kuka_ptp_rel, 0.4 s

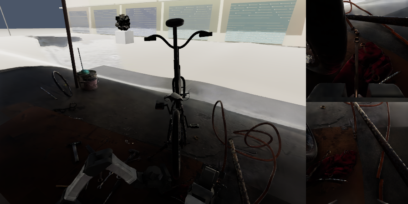R joints -1 72 70 -42 1 0, 329 -314 294, 72 -3 -70, -3 -100 1, 73. L joints -45 127 75 26 -6 -3, 416 -94 98, 70 -56 -44, -62 -78 0, 6. Camera -185 -366 1010, 75 49 -45, 55 -84 0

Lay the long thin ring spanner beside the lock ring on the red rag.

L: PTP_REL {A1 0.69, A2 3.97, A3 3.10, A4 0.70, A5 1.28, A6 0.54}
L: GRIP(0.0)
